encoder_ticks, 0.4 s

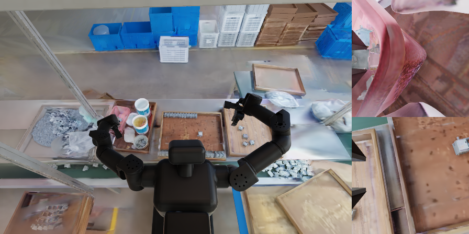R joints -121 -57 137 -89 -41 31 66, 463 -378 217, -11 16 -98, 96 -24 -15, 39. L joints -71 55 -93 -43 -67 -30 -15, 553 578 56, 49 23 -84, -47 88 -4, 24. Camera -198 20 1274, 56 3 -83, 1 -100 -2
667,1396,3611,1031,1577,2397,2795,39,1239,2677,986,1558,1285,1702,1880,24

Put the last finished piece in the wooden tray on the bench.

667,1396,3611,1031,1577,2397,2795,38,1232,2713,993,1494,1294,1701,1845,37
